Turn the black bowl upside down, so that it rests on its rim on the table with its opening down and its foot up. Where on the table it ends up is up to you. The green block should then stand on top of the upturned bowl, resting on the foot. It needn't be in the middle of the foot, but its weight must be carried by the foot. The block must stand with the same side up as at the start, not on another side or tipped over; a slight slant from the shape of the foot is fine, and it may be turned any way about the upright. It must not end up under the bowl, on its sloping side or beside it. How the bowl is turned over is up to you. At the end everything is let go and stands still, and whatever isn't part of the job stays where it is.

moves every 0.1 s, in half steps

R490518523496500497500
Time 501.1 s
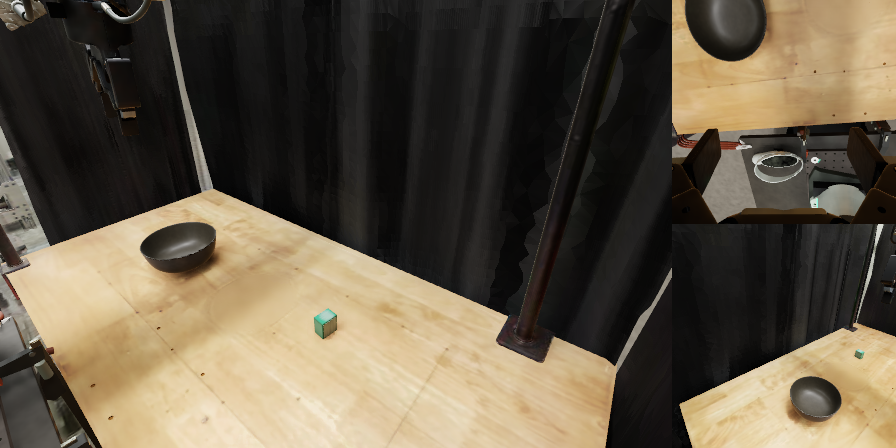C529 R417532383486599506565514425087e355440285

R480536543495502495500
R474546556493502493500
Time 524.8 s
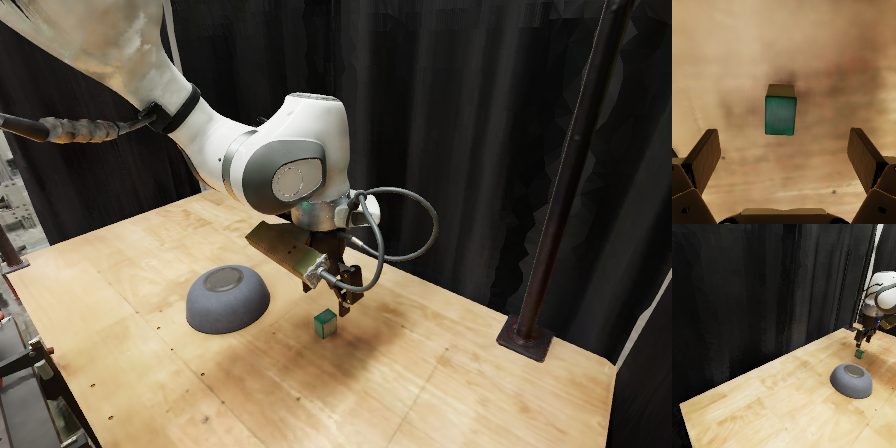C529 R493606366500600500572500430088e420470305

R500494502
R498492500
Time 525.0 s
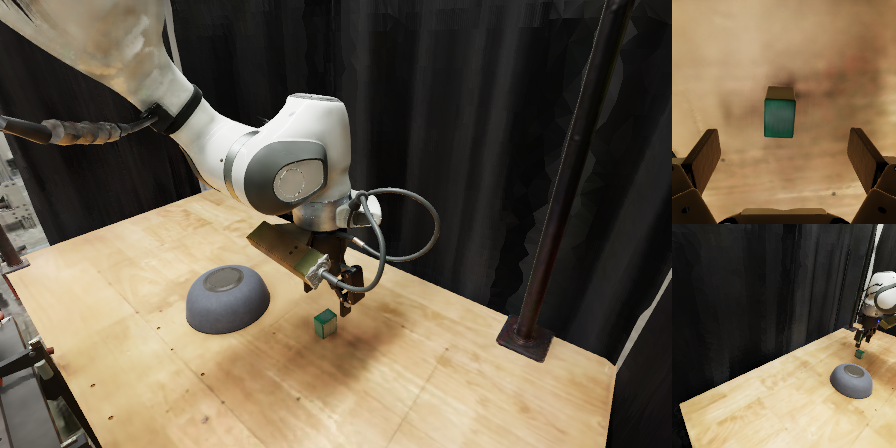C529 R493606366500600500572500430088e420471305

R496492499
R494494499
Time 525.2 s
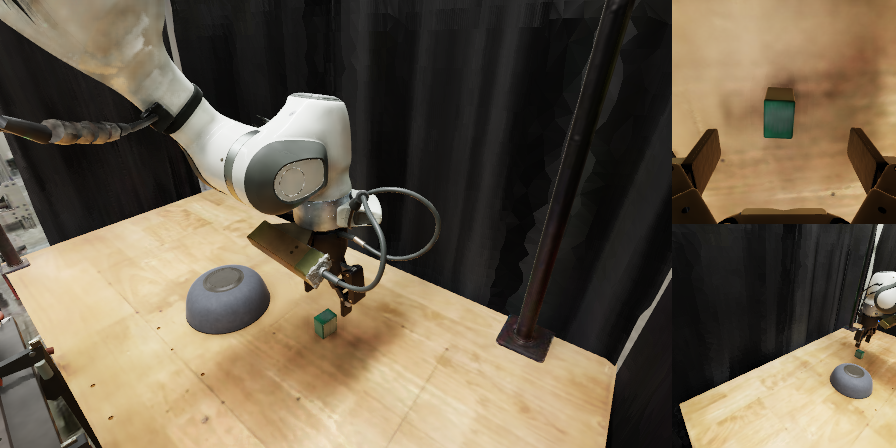C529 R494606366500600500572500430088e420471305

R494494499
R494494499
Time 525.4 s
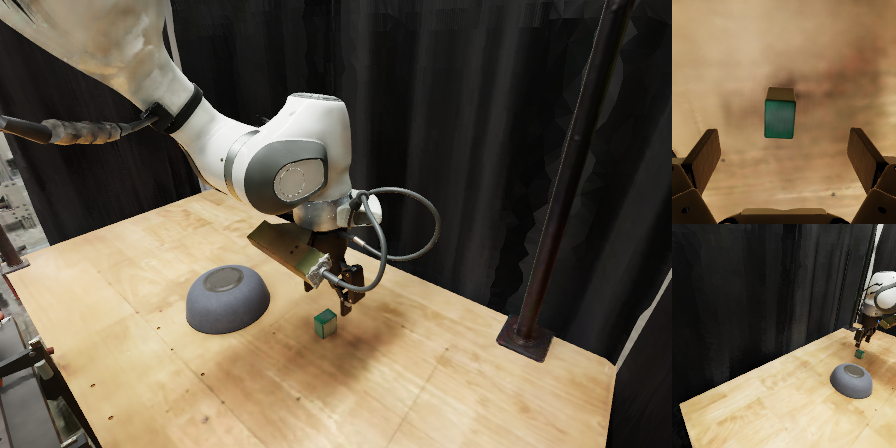C529 R493606366500600500572500430088e420471305

R494494499
R494494497
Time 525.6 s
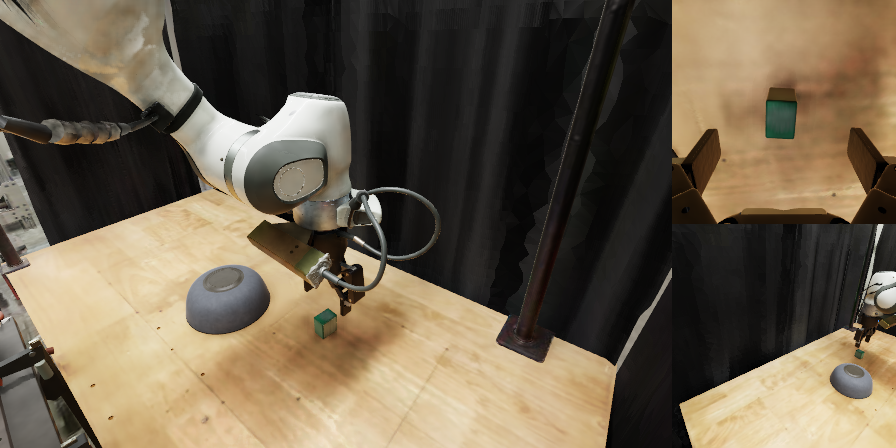C529 R493606366500600500572500431088e420471305

R494496497
R495496495
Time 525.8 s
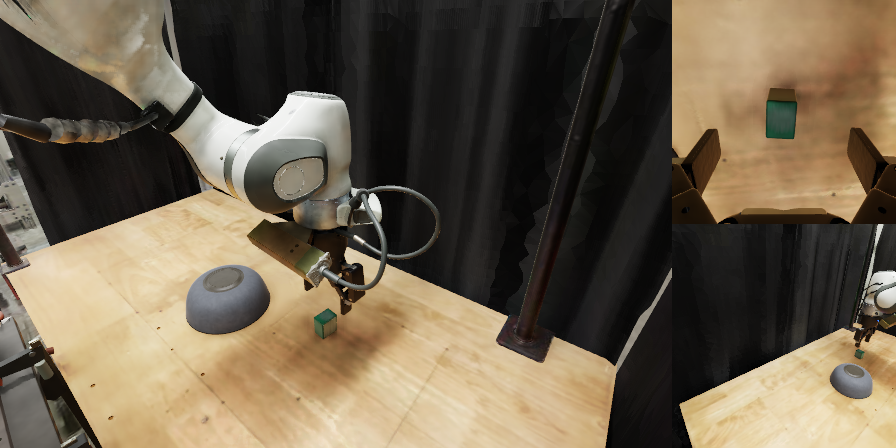C529 R493606366500600501572500431088e420470305

R495498495
R493500495
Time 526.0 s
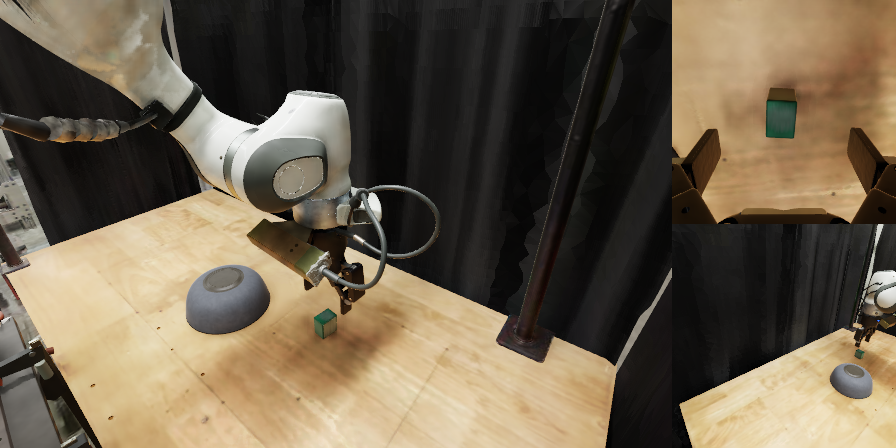C529 R493605366500600501572500431088e420470305

R495500495
R497500495
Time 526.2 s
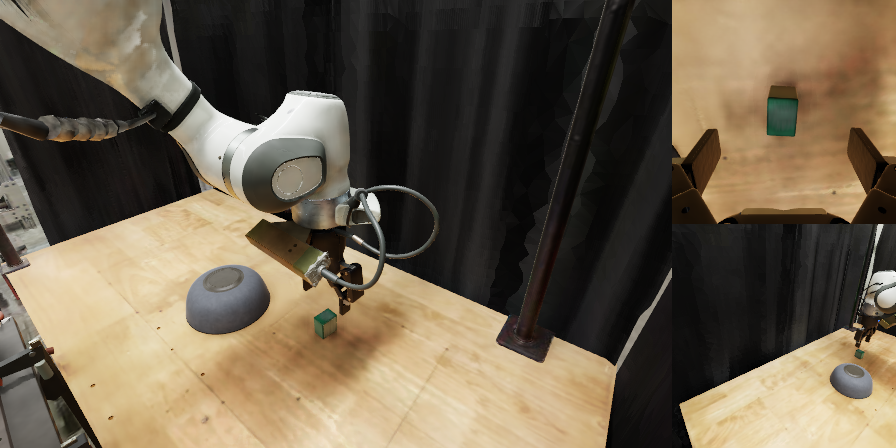C529 R493606366500600500572500431088e420470305

hold
hold
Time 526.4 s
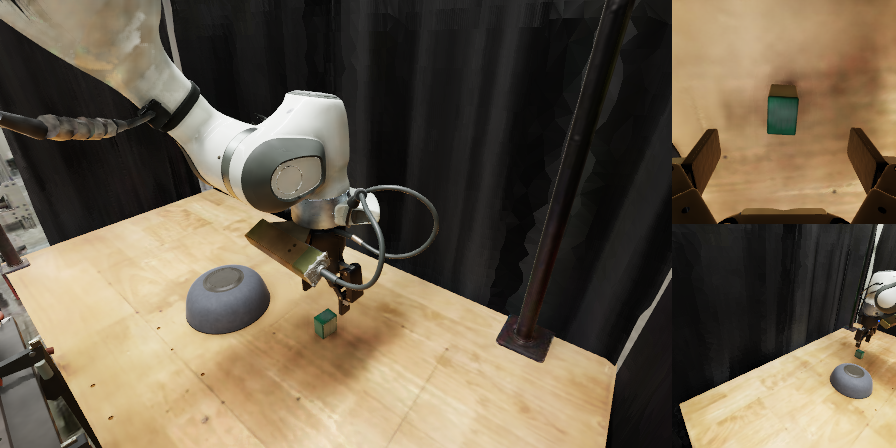C529 R493605366500600500572500431088e420470305

hold
hold
R500522500500500500474
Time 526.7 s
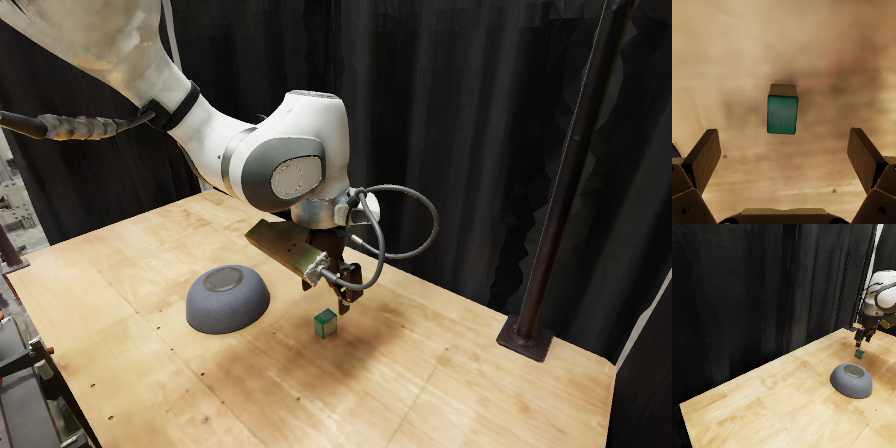C529 R493605366500600500572500431087e420470305

R498538500500500500474
R500550502500500500477
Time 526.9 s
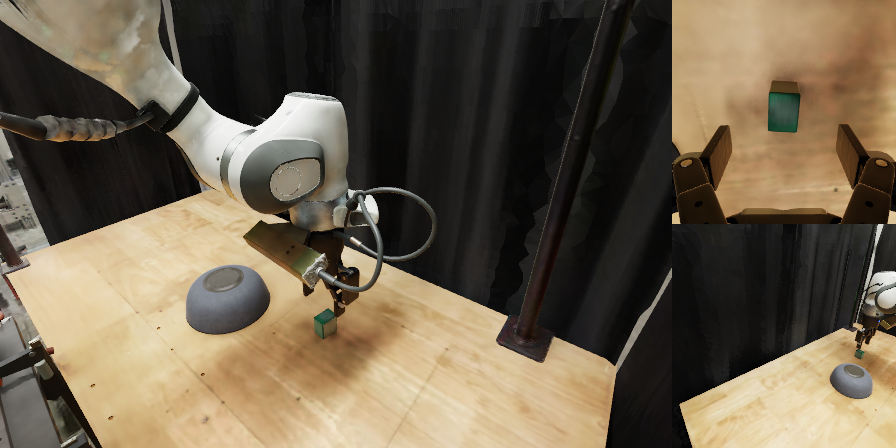C529 R491607365499600500572500431070e420470305

R503552505500500498488
R509552508
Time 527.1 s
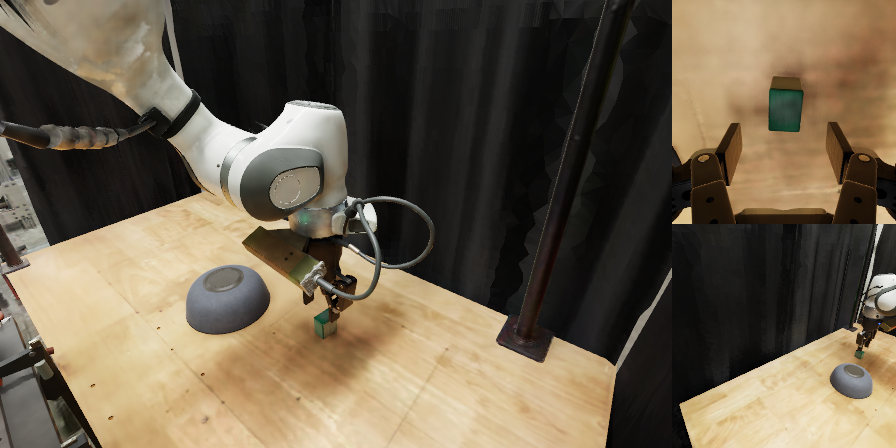C529 R490609365498600499572501431062e421471305

R514548511
R516544511
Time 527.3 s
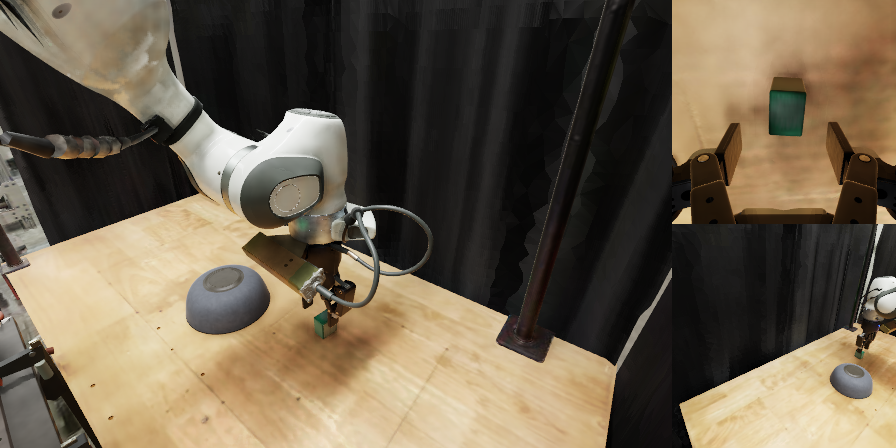C529 R490611364497600500572502430062e421472306

R518542513
R520540514501500494500
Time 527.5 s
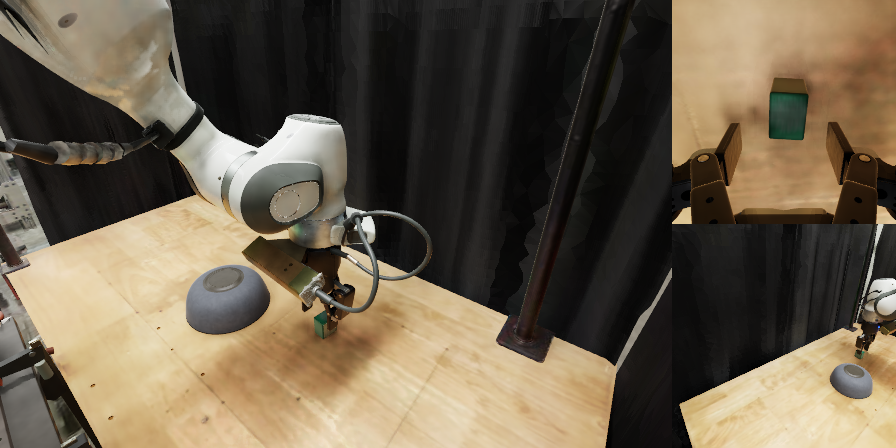C529 R490613364497600500572502431062e422473306

R520540514501500494500
R522540514501500494500
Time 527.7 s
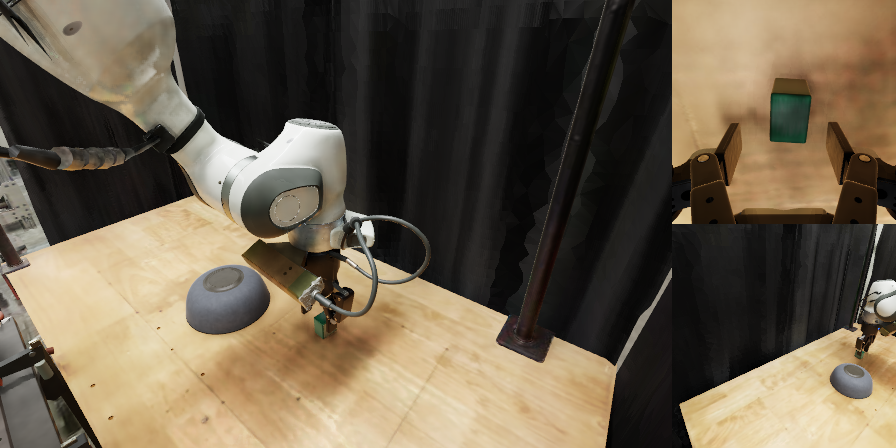C529 R489614364497600500572502431062e422473306

R524534514501500494500
R524528514499500492500
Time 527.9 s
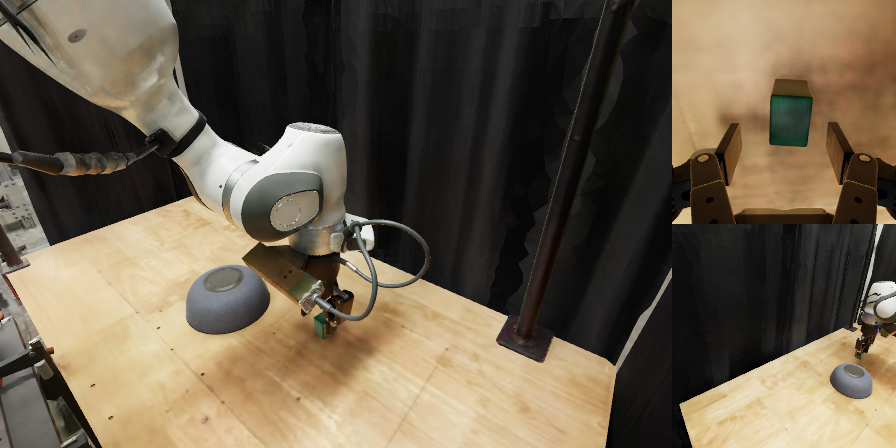C529 R489616364496600500572503431062e423474306

R526524515499500492500
R524522514499500492500
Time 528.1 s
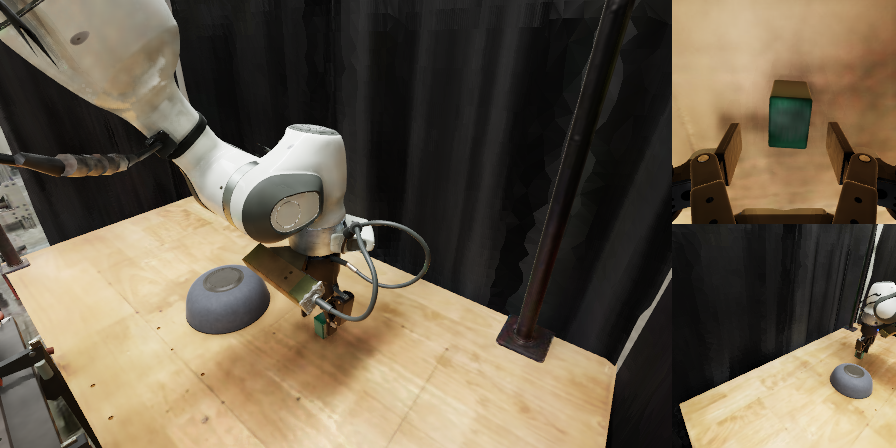C529 R489616364497600500572502431062e423474306

R524520514501502492500
R524520514501502494500
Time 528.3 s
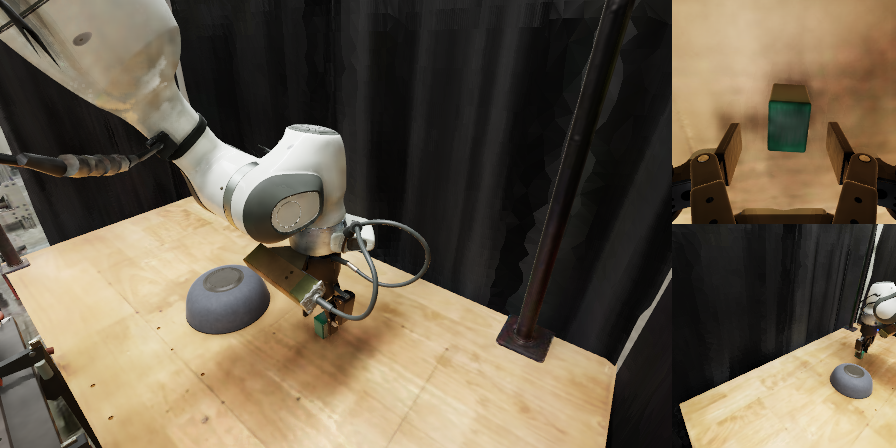C529 R490616365498600500572501431062e423475307

R518520511
R513516508
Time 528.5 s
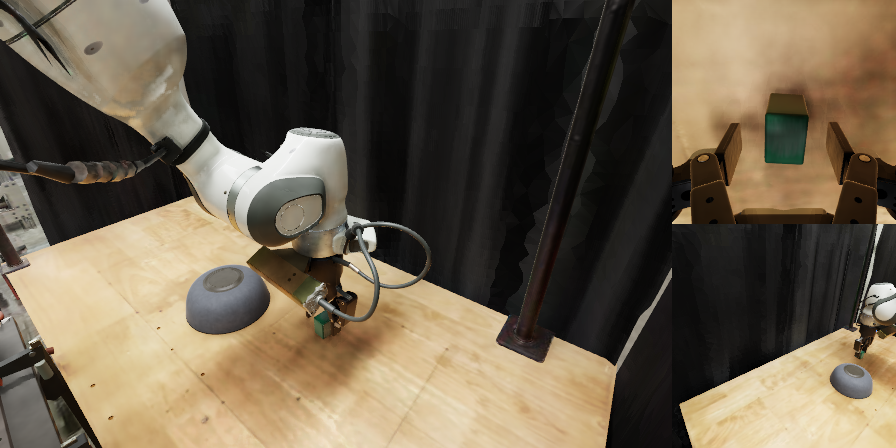C529 R491618365499600500572501430062e424476307

R509508506
R504502503
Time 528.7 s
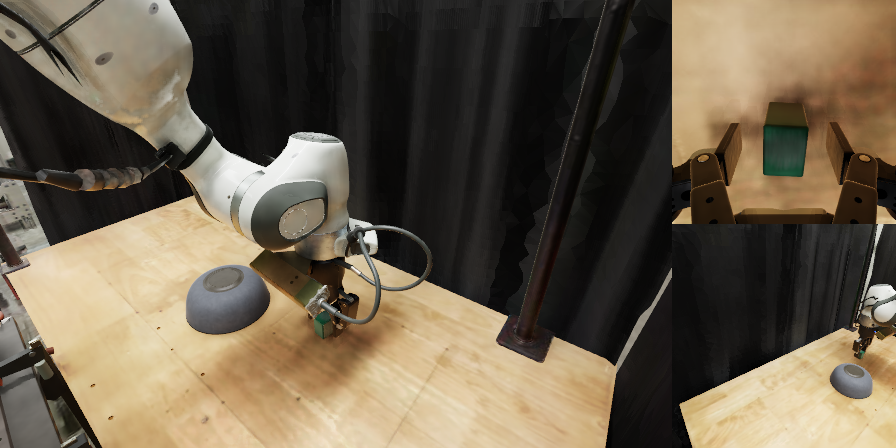C529 R492619366499600500572501430062e425478308

R502496500
R498494498
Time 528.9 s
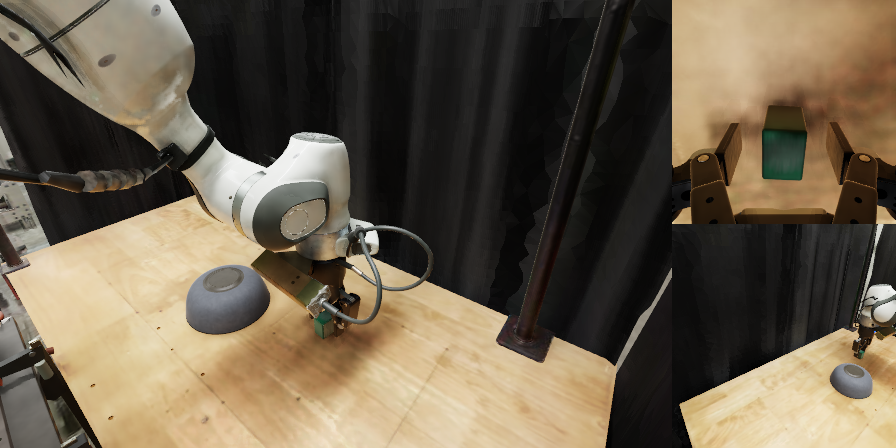C529 R493619366499600500572501430062e425478308

R496494497
R496496497
R496496497
R496496497
R496496497
R496496497
R496496497
R496496497
R496496497
R496496497
R496496497
R494496497
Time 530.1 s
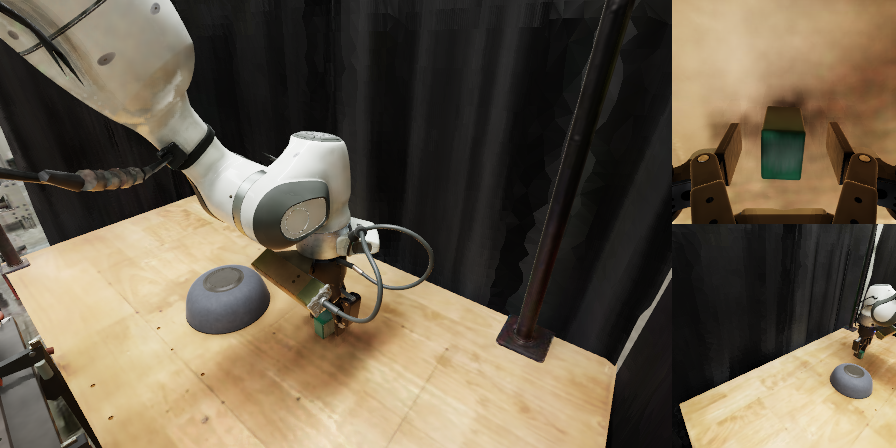C529 R493619366500600500572500430062e425478308

R494498497
R494498497
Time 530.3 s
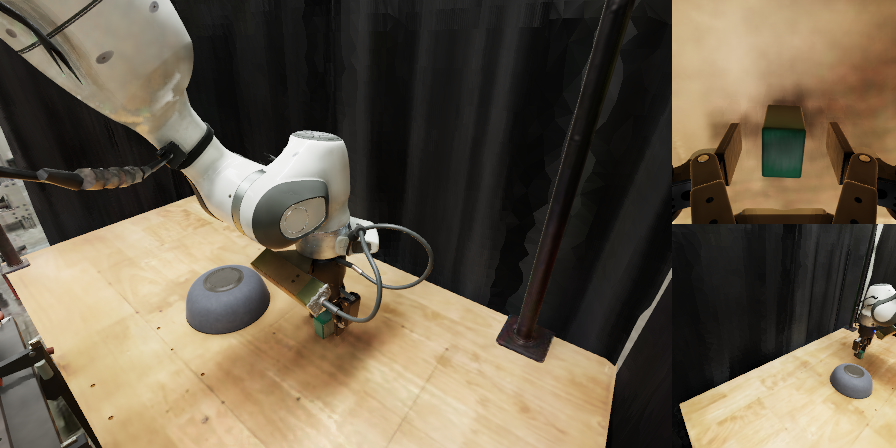C529 R493618366500600500572500430062e425477308

R496500497
hold
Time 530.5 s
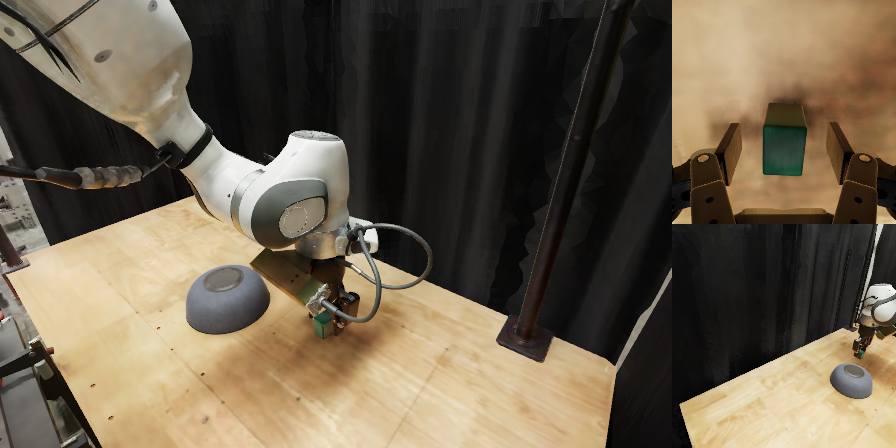C529 R492618366500600500572500430062e425477308

hold
hold
hold
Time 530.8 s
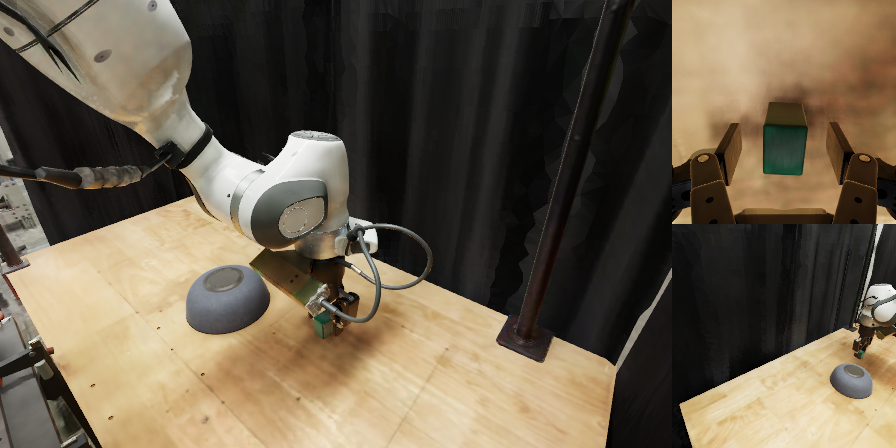C529 R492618366500600500572500430062e425477308

R500500500500500500460
R500500500500500500460
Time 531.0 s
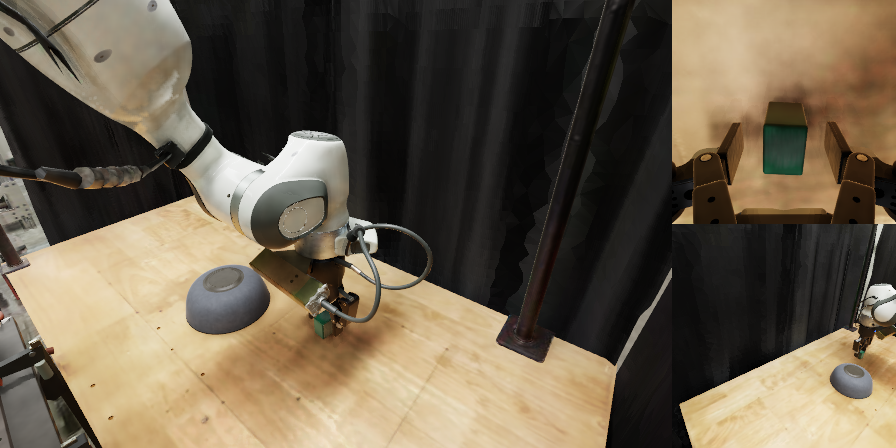C529 R492618366500600500572500430055e425477308

R500500500500500500460
R500500500500500500460
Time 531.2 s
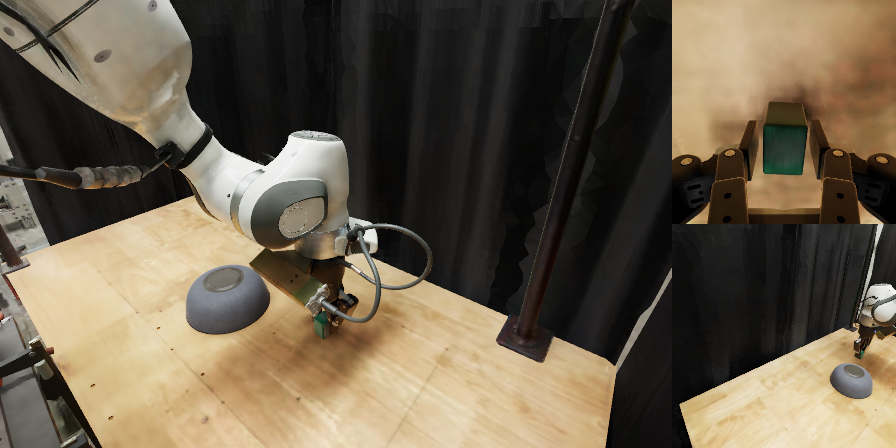C529 R492618366500600500572500430039e425477308

R500500500500500500461
R500500500500500500471
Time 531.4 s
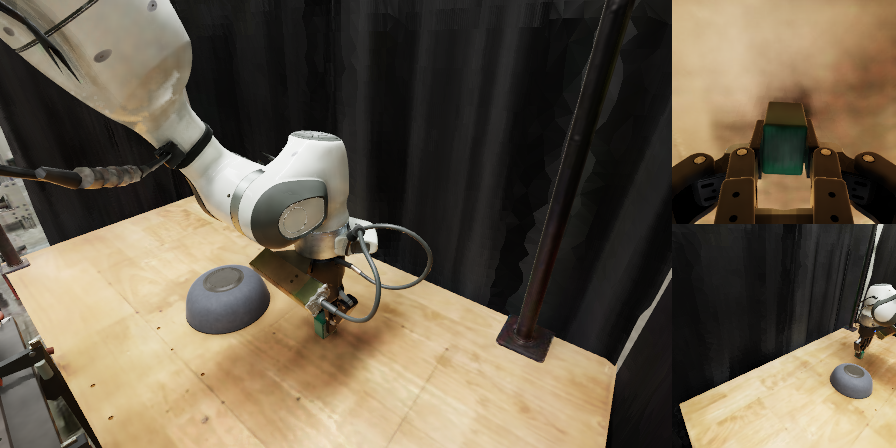C529 R492618366499600500572500430028e425477308

R500500500500500500472
R500500500500500500472
R500500500500500500472
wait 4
R496464501
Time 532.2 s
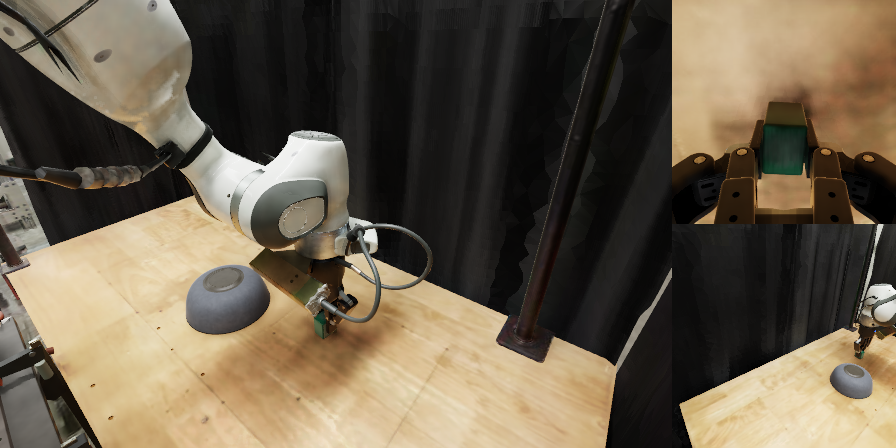C529 R492618366500600500572500430028e424477307

R489430504
R472390511
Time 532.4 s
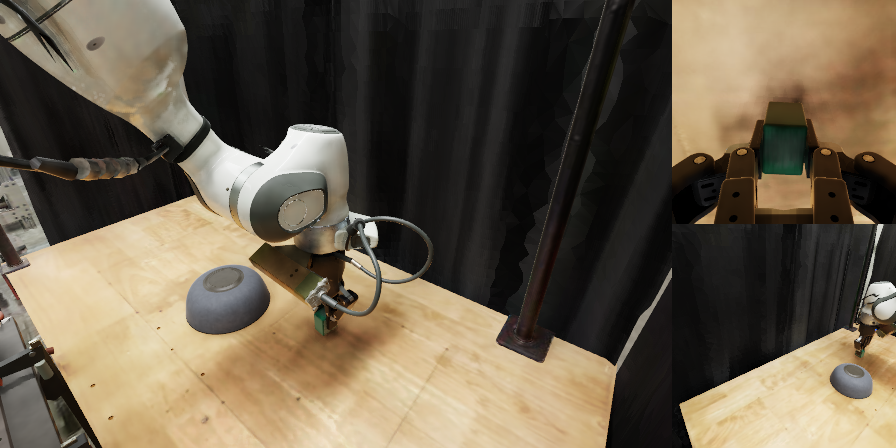C529 R492614366500600499572500430028e423475307

R452360518
R431376521
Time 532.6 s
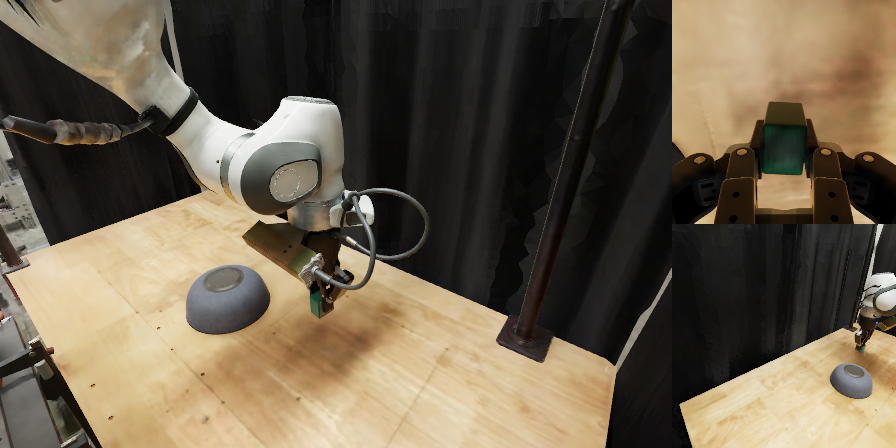C529 R491607368500600500572500430028e420471306

R415402522
R407432520
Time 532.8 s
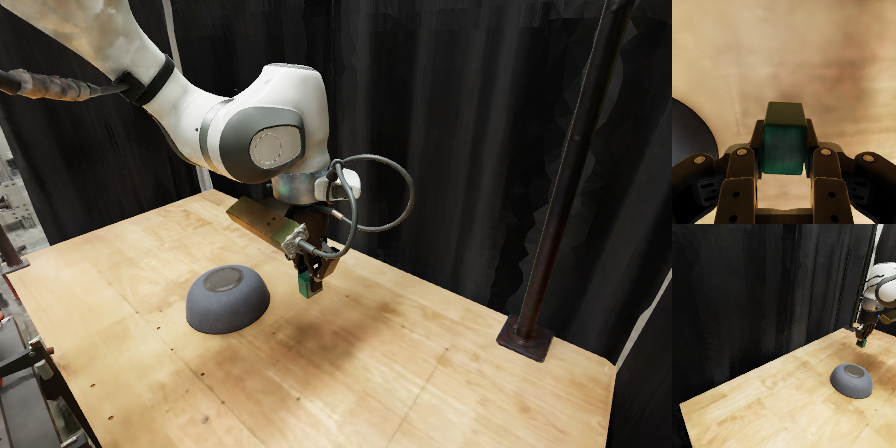C529 R484597371500600499572499431028e413463306

R427462514
R426480516
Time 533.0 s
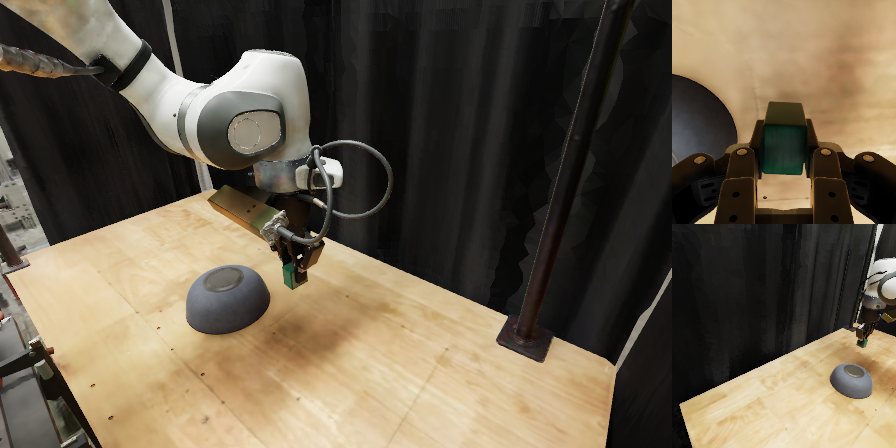C529 R478594372500600499573499431028e409460306

R425490523
R415494532
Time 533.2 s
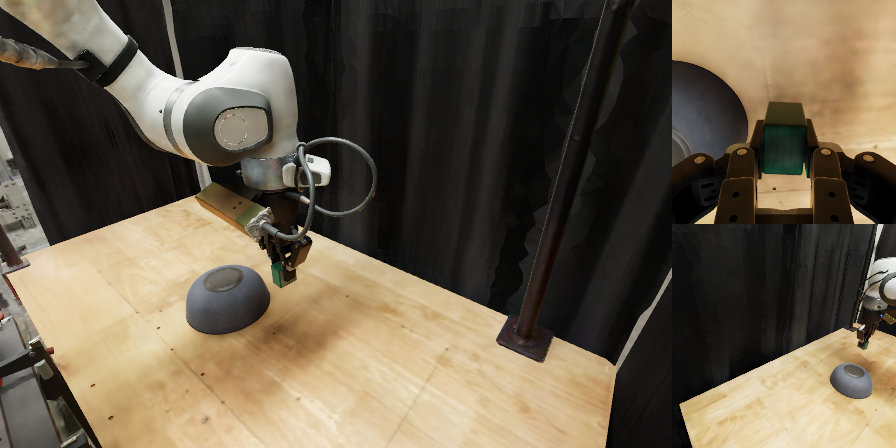C529 R473593373499600498572499431028e407458306

R431494533
R429492536
